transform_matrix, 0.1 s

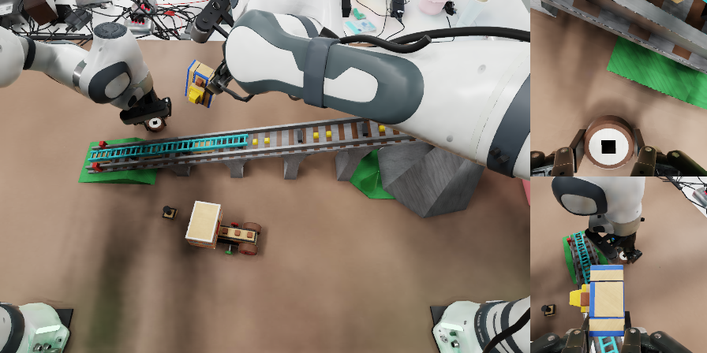R 487 89 323, 17 52 -84, 93 -37 -4, 32. L 600 320 15, 0 0 -100, -33 94 0, 52. Camera -1 -5 847, 45 -3 -89, 0 -100 3
right matrix: 0.331 0.928 0.173 0.487 0.771 -0.371 0.517 0.089 0.544 -0.038 -0.838 0.323; gripper: 0.032
left matrix: -0.943 -0.332 0.001 0.600 -0.332 0.943 0.000 0.320 -0.001 0.000 -1.000 0.015; gripper: 0.052

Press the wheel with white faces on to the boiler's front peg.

right matrix: 0.396 0.907 0.141 0.488 0.740 -0.406 0.536 0.088 0.544 -0.108 -0.832 0.324; gripper: 0.000
left matrix: -0.944 -0.331 -0.002 0.598 -0.331 0.944 -0.003 0.321 0.003 -0.002 -1.000 0.026; gripper: 0.012
